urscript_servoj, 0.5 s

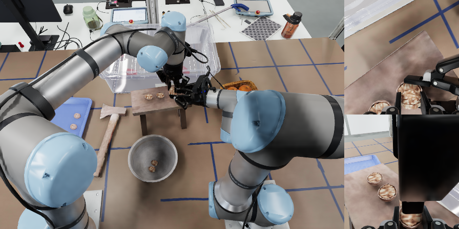R joints 81 -81 143 -193 -30 -46, 466 -78 211, 46 81 -36, 87 -49 0, 32. L joints -122 -111 -78 -83 90 -3, 468 -74 244, 0 1 -100, -48 -87 0, 27. Camera -82 -43 935, 52 -3 -85, -6 -100 -1
servoj([1.4087, -1.4220, 2.5033, -3.3719, -0.5171, -0.7943]) # right
rq_move(163) # right
servoj([-2.1302, -1.9306, -1.3638, -1.4402, 1.5736, -0.0574]) # left
rq_move(176) # left

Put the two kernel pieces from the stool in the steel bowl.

rq_move(254) # right
servoj([-2.1295, -1.9197, -1.3012, -1.5080, 1.5736, -0.0571]) # left
rq_move(254) # left
